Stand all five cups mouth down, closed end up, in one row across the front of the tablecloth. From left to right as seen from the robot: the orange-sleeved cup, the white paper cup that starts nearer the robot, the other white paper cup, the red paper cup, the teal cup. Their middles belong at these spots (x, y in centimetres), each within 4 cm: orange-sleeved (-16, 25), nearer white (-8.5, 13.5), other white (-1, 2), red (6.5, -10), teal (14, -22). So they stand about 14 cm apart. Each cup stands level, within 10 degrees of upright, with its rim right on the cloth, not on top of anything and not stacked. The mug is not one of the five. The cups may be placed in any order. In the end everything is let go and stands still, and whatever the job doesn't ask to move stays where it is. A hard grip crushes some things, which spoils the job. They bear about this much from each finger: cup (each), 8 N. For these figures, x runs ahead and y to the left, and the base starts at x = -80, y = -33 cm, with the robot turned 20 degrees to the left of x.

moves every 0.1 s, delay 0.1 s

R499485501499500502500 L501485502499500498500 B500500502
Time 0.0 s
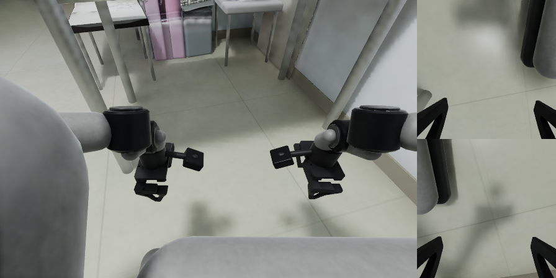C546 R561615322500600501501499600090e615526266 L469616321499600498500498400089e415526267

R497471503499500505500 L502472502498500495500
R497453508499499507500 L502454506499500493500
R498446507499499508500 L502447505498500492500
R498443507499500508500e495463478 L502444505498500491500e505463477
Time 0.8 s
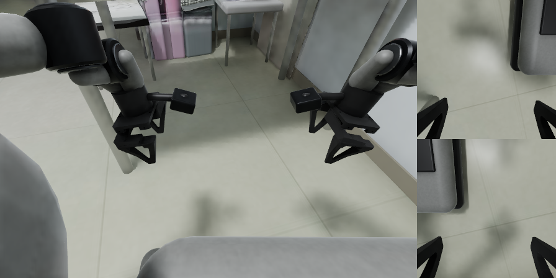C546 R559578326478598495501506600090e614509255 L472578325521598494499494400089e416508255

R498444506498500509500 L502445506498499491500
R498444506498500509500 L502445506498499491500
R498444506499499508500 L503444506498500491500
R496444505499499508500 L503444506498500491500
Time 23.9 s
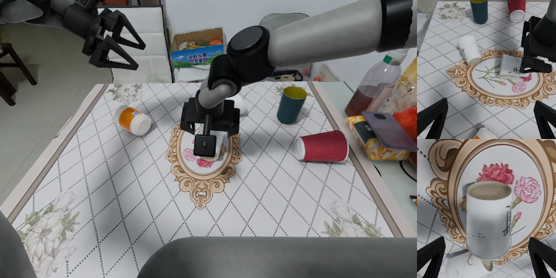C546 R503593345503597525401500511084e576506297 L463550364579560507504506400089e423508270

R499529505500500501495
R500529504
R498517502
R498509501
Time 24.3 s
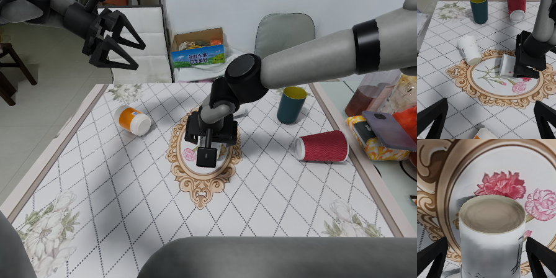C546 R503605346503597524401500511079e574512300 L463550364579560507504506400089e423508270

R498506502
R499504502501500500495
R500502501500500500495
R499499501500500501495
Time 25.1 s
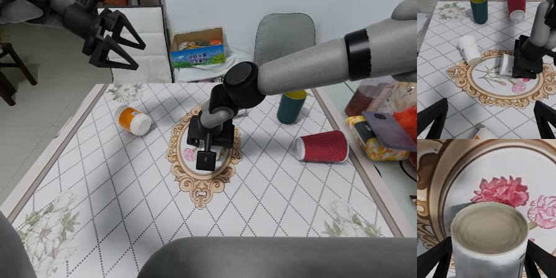C546 R503607347503597525401500511068e573514301 L463550364579560507504506400089e423508270

R500499500500500500495
R500499500500500500495
R500499500500500500495
R500499500500500500495
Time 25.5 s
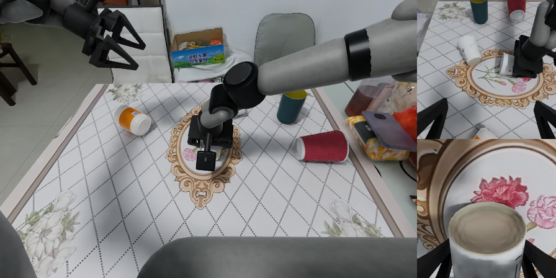C546 R503607347502597525401500511064e573514301 L463550364579560507504506400089e423508270

R500499500500500500509
hold
hold
hold
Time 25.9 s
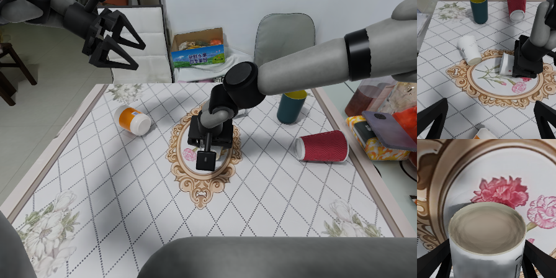C546 R503607347502597525401500511064e574513301 L463550364579560507504506400089e423508270

hold
R500494500
R500488500
R499477499
R500468501
R501477502
R502491502
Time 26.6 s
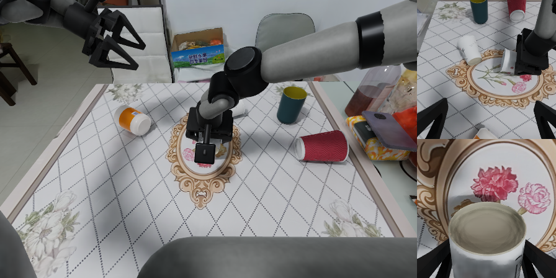C546 R502598347501597526401499511064e574510299 L463550364579560507504506400089e423508270

R502499499
R502500498
R502500499
R502500499
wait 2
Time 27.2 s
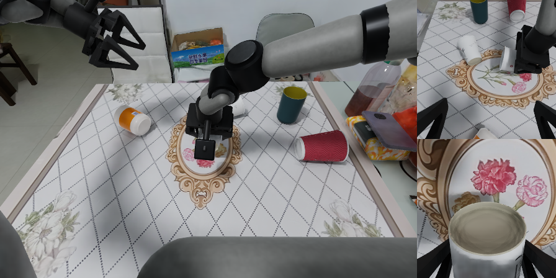C546 R502598347502597526401499511064e575509299 L463550364579560507504506400089e423508270

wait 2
R499494499496502502500
R499489498491504505500
R496481499488506508500
R495479498485507509500
R492482494484507509500
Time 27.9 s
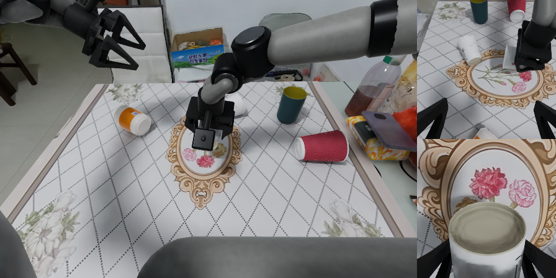C546 R501592345494600508402493518064e577510299 L463550364579560507504506400089e423508270

R490484492484507509500
R488488489484506509500
R487488489484506509500
R486491488484507509500
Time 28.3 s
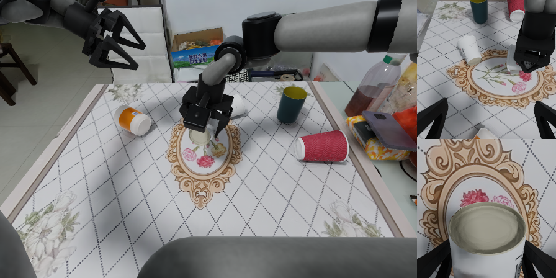C546 R497587341483598489405487528064e578513300 L463550364579560507504506400089e423508270

R484492487484507510500
R484494487484507510500
R484494488484507509500
R484496488483508508500
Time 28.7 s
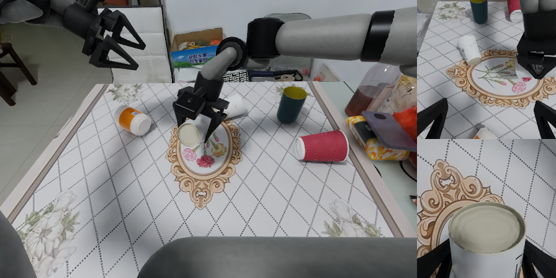C546 R491584334468589468410482540064e580518302 L463550364579560507504506400089e423508270

R484497488483508509500
R483499487484507509500
R483500487484507509500
R482500488483507509500
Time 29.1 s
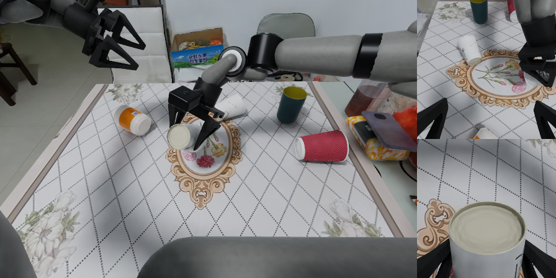C546 R485584328455575452416483552064e581525303 L463550364579560507504506400089e423508270

R481500489483508510500
R481502489484509510500e503528502
R482503488484508509500
R483505487483507509500
